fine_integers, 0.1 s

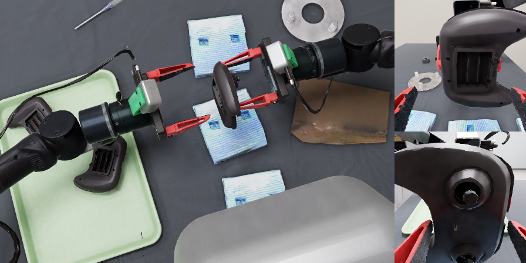R 404 -71 199, 2 100 -1, 100 -2 0, 68. L 412 -4 197, 1 -100 -1, -100 -1 -1, 87. Camera 174 68 1002, 21 -7 -98, -31 -95 0
40416,-7061,19871,-12303,-12042,-12200,6831,41195,-436,19701,12155,-12199,12201,8725

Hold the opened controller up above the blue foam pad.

40417,-7061,19870,-12300,-12023,-12200,2699,40678,-3042,19873,12007,-12192,12150,8810
